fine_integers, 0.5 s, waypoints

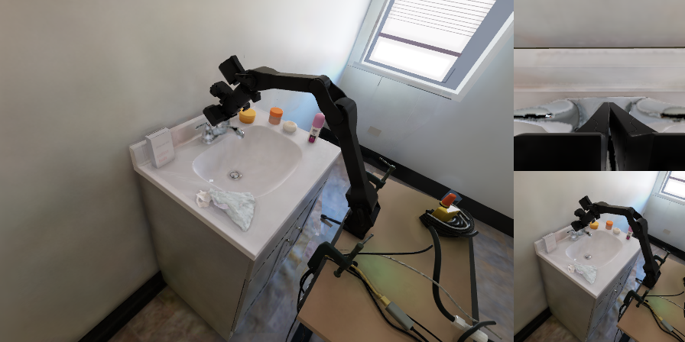R 572 -4 71, 59 0 -81, 0 -100 0, 0. Camera 70 576 519, 35 -66 -66, -80 -57 15
57203,-404,7060,-29861,50,-9719,0

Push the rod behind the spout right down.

57258,-390,7786,-29855,115,-9646,0
